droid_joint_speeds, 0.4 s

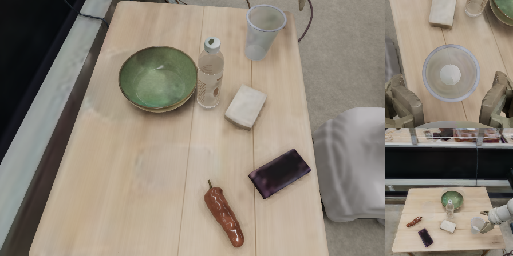R joints -57 58 78 77 -27 70 -65, 456 -229 153, 14 48 -86, 96 -28 0, 124. Camera 614 338 554, 3 -46 -89, -100 -7 0

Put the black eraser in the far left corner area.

[-0.02, -0.12, 0.07, 0.03, 0.07, 0.05, 0.08, 0.27]
